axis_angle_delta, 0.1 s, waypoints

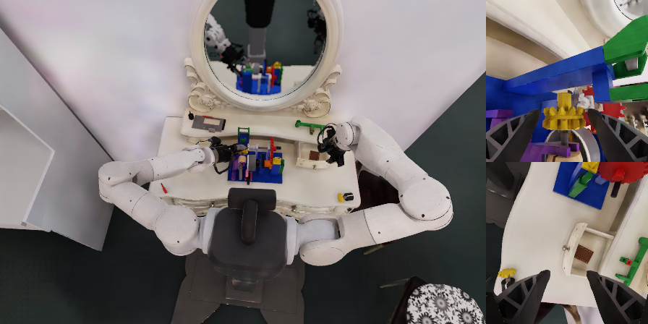R 387 -307 232, 19 10 -98, 94 28 21, 46. L 452 50 116, 50 -73 -47, -2 -55 83, 57. Camera -199 12 1242, 47 2 -88, 6 -100 1

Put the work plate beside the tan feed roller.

right position: 0.0 0.0 -0.1; rotation: -0.40 -0.85 0.35 0.2; gripper: 4.7
left position: -0.1 -0.1 0.2; rotation: -0.07 -1.00 -0.03 0.8; gripper: 5.8
